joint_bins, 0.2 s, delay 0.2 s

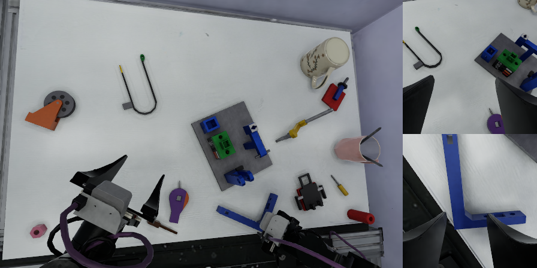R joints 58 54 37 -41 1 -2, 117 -127 84, 29 44 -85, 86 -52 3, 49. L joints -7 44 40 -8 22 -7, 284 205 252, 86 -48 -19, -45 -87 19, 76. Camera 297 199 700, 12 -23 -97, -2 -97 23

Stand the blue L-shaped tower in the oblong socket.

128 126 125 128 127 126 154 128 128 128 128 128 128 237
